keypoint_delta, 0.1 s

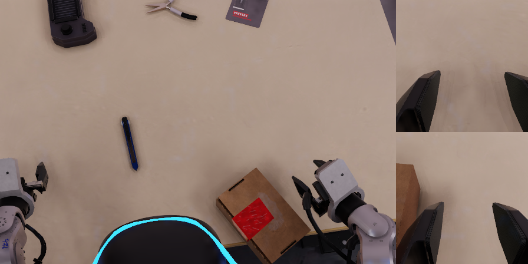R 204 738 242, -44 50 74, 81 -14 57, 48. L -335 769 259, -16 53 84, 99 5 16, 63. Camera 815, 0 92 40, 100 0 0

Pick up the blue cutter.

R502490485502500498480504489 L527495510491514489506514489
